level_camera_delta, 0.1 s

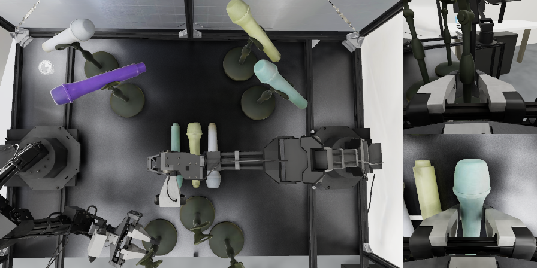R -74 907 -31, 0 100 -7, -100 0 -1, 34. L -127 808 -264, 94 0 -34, -34 0 -94, 27. Camera 927, 1 100 8, 100 -1 0

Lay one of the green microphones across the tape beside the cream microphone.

R500500501499501500515 L501498499499501500519
